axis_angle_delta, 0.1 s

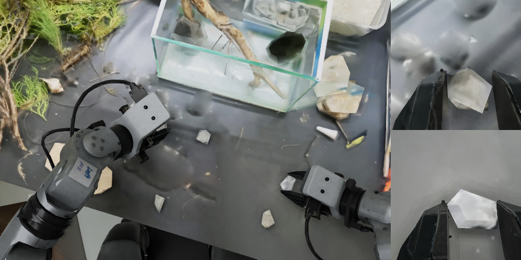R 181 -201 11, 28 65 -70, 91 -40 -1, 28. L 286 27 30, 40 -58 -71, -82 -58 1, 25. Camera 149 7 713, 18 -6 -98, 0 -100 6

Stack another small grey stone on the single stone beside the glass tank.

right position: -0.1 0.3 -0.2; rotation: 0.00 0.01 1.00 0.6; gripper: 0.0
left position: -0.1 0.0 0.0; rotation: 0.01 0.78 -0.62 0.7; gripper: 4.3
